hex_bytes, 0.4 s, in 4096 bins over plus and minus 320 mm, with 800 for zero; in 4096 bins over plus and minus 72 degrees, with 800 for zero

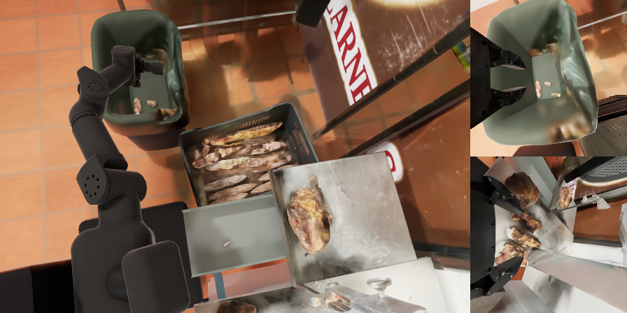R 160 1000 -480, 69 58 43, 53 -1 -85, 108. L -323 1365 712, -7 97 21, -3 21 -98, 51. Camera 1148, 9 96 25, 100 -9 0

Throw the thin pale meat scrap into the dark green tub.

8008008008008008000009227C77957EE85E861833
